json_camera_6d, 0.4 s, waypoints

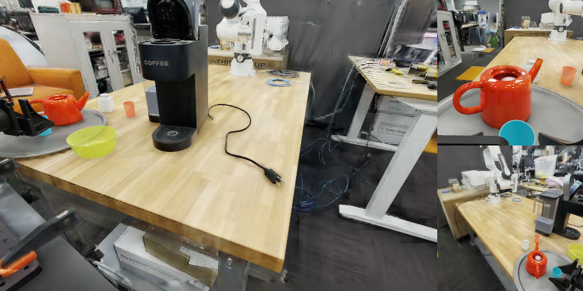R -548 -68 658, 23 -41 88, 97 14 -19, 74. Camera 323, 2 -86 -51
{"arm": {"position": [-0.548, -0.068, 0.658], "rotation": [0.044, -0.902, -0.429, 0.972, 0.138, -0.190], "gripper": 0.074}}

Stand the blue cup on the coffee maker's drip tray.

{"arm": {"position": [-0.543, -0.067, 0.664], "rotation": [0.035, -0.907, -0.419, 0.974, 0.125, -0.189], "gripper": 0.068}}
